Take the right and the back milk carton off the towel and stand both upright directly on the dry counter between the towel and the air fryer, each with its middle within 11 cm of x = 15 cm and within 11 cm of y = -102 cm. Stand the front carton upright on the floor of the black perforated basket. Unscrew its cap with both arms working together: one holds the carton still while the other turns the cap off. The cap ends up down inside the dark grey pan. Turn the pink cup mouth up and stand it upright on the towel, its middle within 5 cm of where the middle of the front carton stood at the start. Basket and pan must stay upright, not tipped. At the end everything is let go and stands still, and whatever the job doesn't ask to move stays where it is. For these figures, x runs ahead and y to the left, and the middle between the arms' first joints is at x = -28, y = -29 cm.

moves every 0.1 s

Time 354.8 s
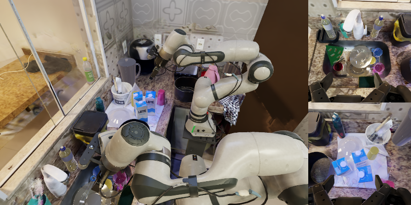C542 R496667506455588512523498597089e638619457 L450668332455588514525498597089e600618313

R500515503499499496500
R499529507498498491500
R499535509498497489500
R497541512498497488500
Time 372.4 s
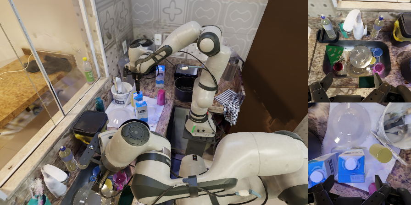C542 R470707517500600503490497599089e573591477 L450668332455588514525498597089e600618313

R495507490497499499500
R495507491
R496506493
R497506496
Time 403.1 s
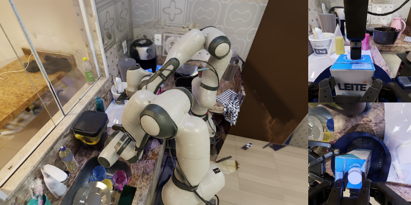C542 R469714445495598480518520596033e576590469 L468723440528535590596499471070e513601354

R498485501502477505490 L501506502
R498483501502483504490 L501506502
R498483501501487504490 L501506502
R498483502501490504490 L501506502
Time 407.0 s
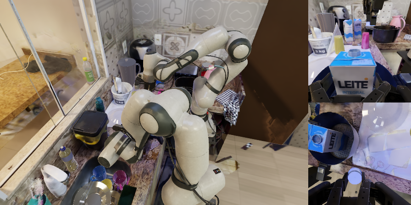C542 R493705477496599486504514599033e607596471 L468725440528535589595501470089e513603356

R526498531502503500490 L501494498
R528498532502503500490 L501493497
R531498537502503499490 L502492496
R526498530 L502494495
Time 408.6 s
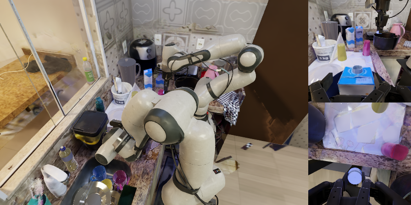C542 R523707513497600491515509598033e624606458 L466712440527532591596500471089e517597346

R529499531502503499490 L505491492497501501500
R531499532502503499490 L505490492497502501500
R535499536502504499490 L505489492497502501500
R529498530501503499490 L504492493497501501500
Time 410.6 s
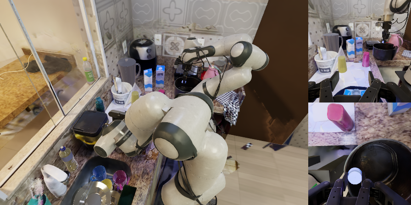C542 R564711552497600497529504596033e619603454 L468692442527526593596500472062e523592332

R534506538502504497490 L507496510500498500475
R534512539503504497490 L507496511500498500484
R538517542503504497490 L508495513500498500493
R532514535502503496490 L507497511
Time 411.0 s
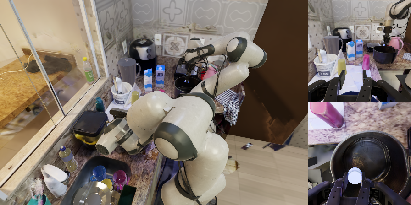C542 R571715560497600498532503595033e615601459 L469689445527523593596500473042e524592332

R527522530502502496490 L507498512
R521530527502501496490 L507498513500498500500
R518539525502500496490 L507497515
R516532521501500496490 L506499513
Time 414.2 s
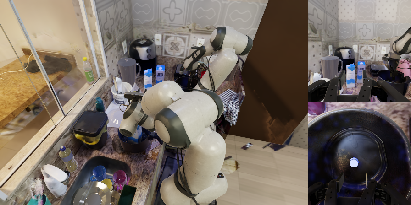C542 R578731567500600499531501595052e602594476 L484672476518500598598497482042e527593340

R501472503 L502508512
R503478502 L501508511
R504481501500502498500 L501508509
R505482502500502497500 L501508509
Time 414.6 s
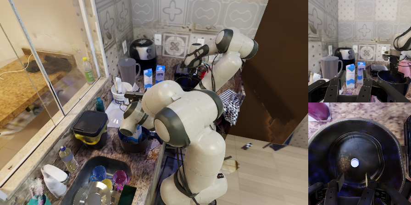C542 R577726567498600500531501595052e607596471 L484672476518500598598498482042e527593340

R506483502500502497500 L501508509
R507483502500502497500 L501508508
R507484502500502498500 L500506506
R507484502500502498500 L499504503
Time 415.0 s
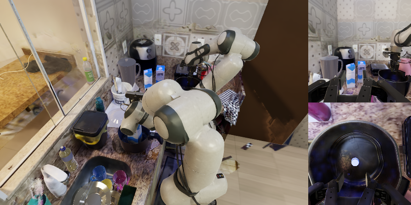C542 R577723568498600500531501595052e608596469 L484674478518501598598499482042e527594343

R507486502500502498500
R506489502500502498500
R506492502500502497500 L500498499
R506493502500502497500 L500498498
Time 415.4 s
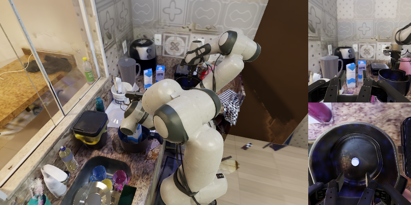C542 R576721568498600500531501595052e610597468 L484675479518501598598500482042e527594343

R507494502500502497500 L500498498
R507494502500502497500 L500498498
R506495502500502498500 L500498498
R504497501 L500498498
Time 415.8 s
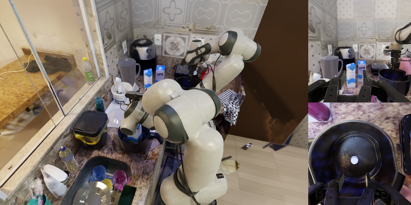C542 R578720568500600500532500595052e610597467 L484675479518501598598500482042e527594343

R502498500 L500498498
L500498498
L500499498
hold
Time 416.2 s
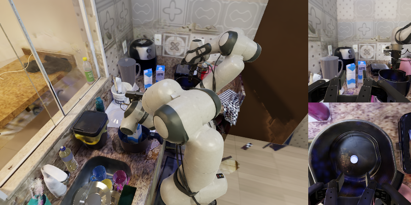C542 R578719568500600500533500594052e610597467 L484674479518501598598500482042e527594343

L500501498
L500501498
L500501498
R486495496500500500537 L501501498
R473490492500500500537
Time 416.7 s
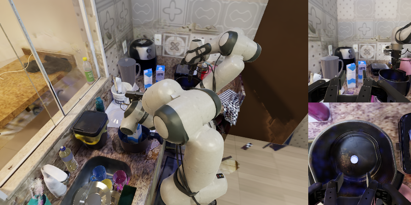C542 R577719568501600500533500594060e610597467 L484674479518501598598500482042e527594343

R473490492500500500534
R466494488500500501524
R460499485499500502515
R453502482499500502505
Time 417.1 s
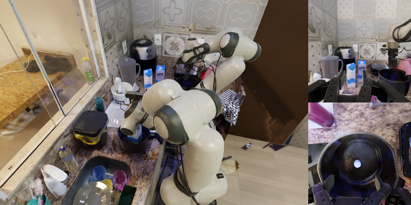C542 R569716566502600501533498595089e609597466 L484674478518501598598500482042e527594343

R447503480
R446504480498501502500
R447505480498501503500
R448506481498501503500
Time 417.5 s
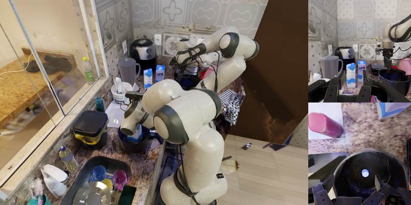C542 R554715561502600501532498595089e608596467 L484674478518501598598500482042e527594343

R448507482
R448507483
R448510484
R448512485
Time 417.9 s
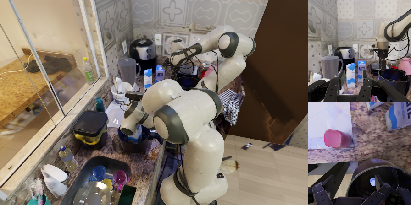C542 R540715555501600500532499595089e606595470 L484674478518501598598500482042e527594343

R450514486
R453518488
R458519490
R464519493
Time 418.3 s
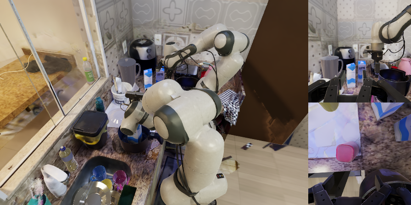C542 R528718550501600500532500595089e600594474 L484674478518501598598500482042e527594343

R474516497
R478515499
R480514500
R480513500
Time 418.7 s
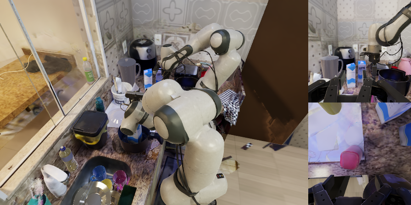C542 R523721548501600500532500595089e596593477 L484674478518501598598500482042e527594343

R481512500
R483512501
R486510502
R487510502
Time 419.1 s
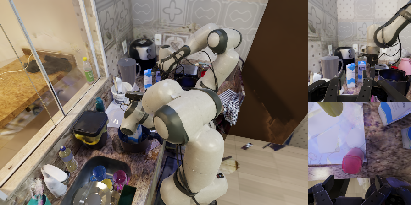C542 R520722548501600500532500595089e593592478 L484674478518501598598500482042e527594343

R486510501
R485510501
R487509501
R489508502
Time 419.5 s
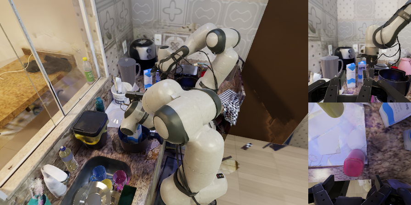C542 R519723547501600500532500595089e591592479 L484674478518501598598500482042e527594343

R491507503
R492506503
R492506503
R492506502
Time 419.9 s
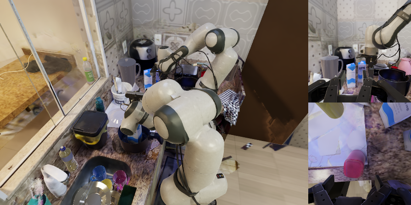C542 R518724547500600500533500594089e590592479 L484674478518501598598500482042e527594343

R494506502
R496505502
R498503502
hold
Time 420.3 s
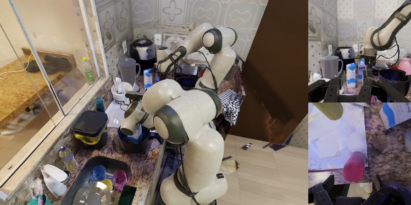C542 R516725548501600500534500594089e587591480 L484674478518501598598500482042e527594343

hold
R501498500
R501498499
R501499499
R501499499
R501499499
R501498498
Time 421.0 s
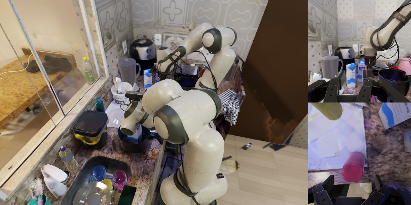C542 R516726548501600500534500594089e587591480 L484674478518501598598500482042e527594343

R500498498
R500498498
R501499498
R501500498
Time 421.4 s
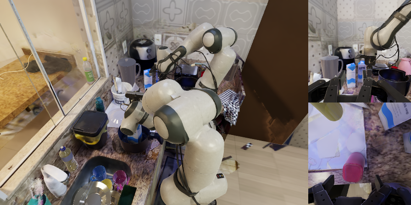C542 R516725548500600500533500594089e587591480 L484674478518501598598500482042e527594343

R501500498
R502501497
R502501497
R502501498
hold
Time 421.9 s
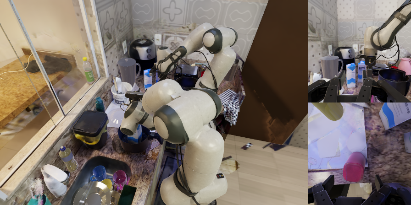C542 R516725548500600500533500594089e587591480 L484674478518501598598500482042e527594343

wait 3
R500513499
R499527498500501499500
R498534498
R497538500501502499500
R497534503502502499500
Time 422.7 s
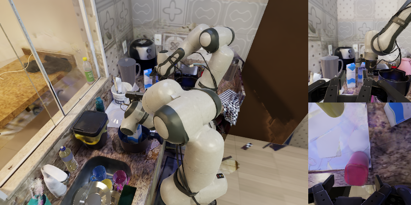C542 R517732545500600498534502594089e583591482 L484674478518501598598500482042e527594343

R497528506502502499500
R497521507502502499500
R497516507502503500500
R498511507502502500460
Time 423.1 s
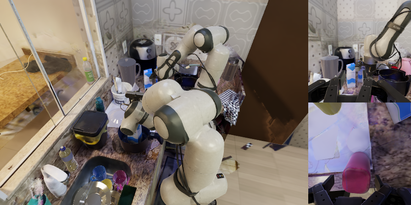C542 R517738545501600498536501593088e577591484 L484674478518501598598500482042e527594343

R498508507502501500460
R498506507502501500460
R497505506502501500460
R497505506502501501460
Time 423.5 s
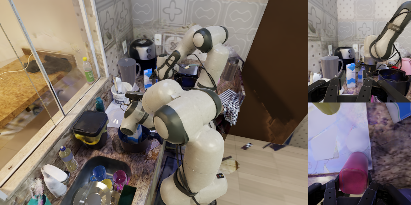C542 R517738545501600499536501593058e576591484 L484674478518501598598500482042e527594343

R497506506502501500460
R497489504501501500460
R497472501501500500460
R492461495493500502490
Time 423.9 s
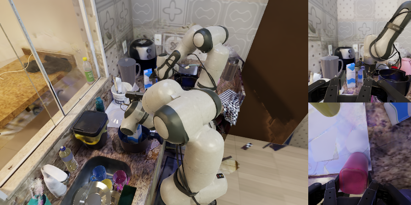C542 R516736546500600499536501593058e577591484 L484674478518501598598500482042e527594343

R488453489485501504490
R483451483478501506490
R480453480475500507490
R479456479474499507490
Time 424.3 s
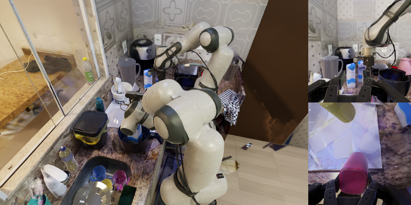C542 R511724540494597478537522590058e583592483 L484674478518501598598500482042e527594343

R478459479474499507490
R478460480474498507490
R479462482474498506490
R479464484474498505490
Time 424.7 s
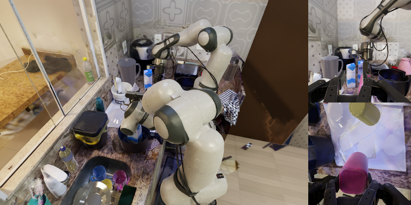C542 R505713532485586452533550580058e581592485 L484674478518501598598500482042e527594343

R479465486474498504490
R479466486475498504490
R479467487475498504490
R479468487475498504490
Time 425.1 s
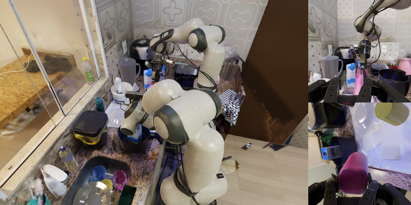C542 R499702525479568430528573563058e570593487 L484674478518501598598500482042e527594343

R479468487475498504490
R480468487475498504490
R481468487475498504490
R481468487474498504490
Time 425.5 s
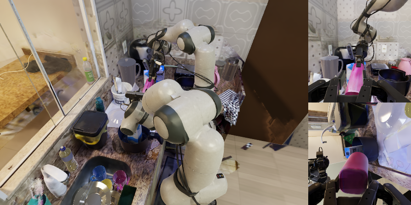C542 R493691518475546415522588541058e556596490 L484674478518501598598500482042e527594343

R481468486474497504490
R481469486474497504490
R481469485474497504490
R481469485473497504490
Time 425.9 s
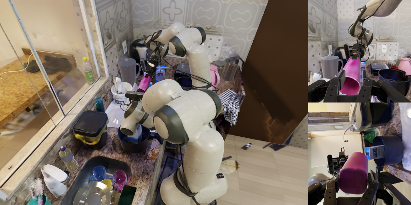C542 R487681512474521406515597517058e546600493 L484674478518501598598500482042e527594343

R482468485473498505490
R488478492480498503490
R495488498488498500490
R499493502494498499490
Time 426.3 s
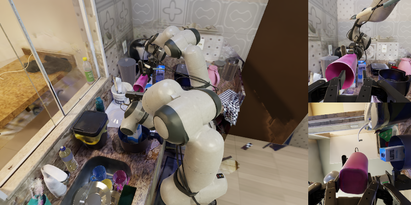C542 R483676509474503404511599500058e540604496 L484674478518501598598500482042e527594343

R501493503496498499490
R501493503497498499490
R501494502497498499490
R500496502498498498490
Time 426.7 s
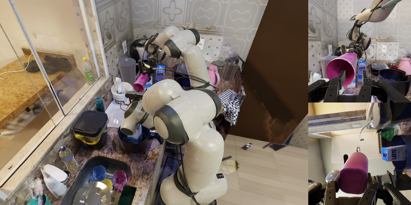C542 R483675509474501403510599498058e540604497 L484674478518501598598500482042e527594343

R500499501498498498490
hold
hold
hold
